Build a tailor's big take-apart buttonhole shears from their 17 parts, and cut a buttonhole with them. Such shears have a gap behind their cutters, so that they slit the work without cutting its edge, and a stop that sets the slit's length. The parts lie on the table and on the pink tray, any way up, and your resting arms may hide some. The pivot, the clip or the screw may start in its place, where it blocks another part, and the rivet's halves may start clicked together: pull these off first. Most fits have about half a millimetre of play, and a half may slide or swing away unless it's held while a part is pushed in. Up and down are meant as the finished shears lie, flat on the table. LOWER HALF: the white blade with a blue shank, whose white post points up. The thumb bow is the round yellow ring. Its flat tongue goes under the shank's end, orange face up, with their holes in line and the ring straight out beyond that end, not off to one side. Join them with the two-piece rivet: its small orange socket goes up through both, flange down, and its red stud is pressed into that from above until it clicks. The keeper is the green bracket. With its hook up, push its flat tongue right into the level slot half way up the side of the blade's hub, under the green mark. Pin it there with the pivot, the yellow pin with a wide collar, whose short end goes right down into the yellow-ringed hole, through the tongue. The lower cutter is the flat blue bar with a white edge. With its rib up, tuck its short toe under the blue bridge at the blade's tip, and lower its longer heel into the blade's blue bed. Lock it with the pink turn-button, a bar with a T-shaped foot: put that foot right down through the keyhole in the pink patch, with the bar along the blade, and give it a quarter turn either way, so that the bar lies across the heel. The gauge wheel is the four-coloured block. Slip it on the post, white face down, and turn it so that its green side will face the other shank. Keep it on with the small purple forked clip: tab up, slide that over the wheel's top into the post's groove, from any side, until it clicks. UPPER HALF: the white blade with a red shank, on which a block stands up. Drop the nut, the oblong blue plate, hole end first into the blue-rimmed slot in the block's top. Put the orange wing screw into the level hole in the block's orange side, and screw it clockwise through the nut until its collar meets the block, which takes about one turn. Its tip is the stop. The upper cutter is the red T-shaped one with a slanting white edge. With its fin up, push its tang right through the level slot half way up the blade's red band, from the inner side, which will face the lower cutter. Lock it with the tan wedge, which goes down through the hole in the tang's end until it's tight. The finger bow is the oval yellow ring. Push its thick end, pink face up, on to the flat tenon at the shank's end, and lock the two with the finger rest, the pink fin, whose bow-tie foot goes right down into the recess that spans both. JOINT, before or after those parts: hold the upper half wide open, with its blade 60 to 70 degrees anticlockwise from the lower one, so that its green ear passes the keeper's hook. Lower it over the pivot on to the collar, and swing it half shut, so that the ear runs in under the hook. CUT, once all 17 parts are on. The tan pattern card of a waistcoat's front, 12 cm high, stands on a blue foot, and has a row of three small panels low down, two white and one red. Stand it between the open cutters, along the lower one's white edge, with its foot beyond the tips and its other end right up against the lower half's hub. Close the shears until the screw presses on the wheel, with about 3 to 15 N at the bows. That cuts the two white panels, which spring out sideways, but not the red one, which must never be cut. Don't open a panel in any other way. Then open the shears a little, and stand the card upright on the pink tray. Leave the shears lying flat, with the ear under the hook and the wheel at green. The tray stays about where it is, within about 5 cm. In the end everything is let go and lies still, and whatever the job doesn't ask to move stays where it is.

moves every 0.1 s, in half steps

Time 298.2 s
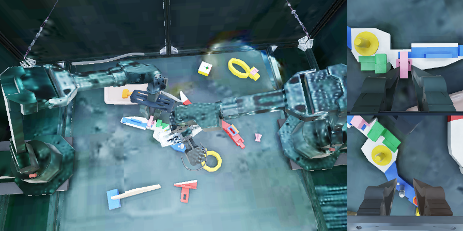C568 R506687306500600502591499542036 L479695324489594468405499530019

R550458521498516504526 L504468504
R550464525498518504513 L504474504
R557466532498520502500 L506476505
R564462543498522504500 L506478505
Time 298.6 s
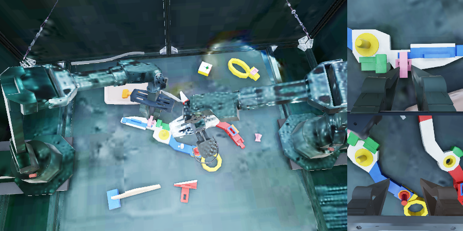C568 R516682311500600503594499534055 L479694324488594467405498531019

R549468535498520504500 L506478505503498494500
R546472537498520502500 L506478505
R552474544498522502500 L506478503
R559472552498524502500 L504478504
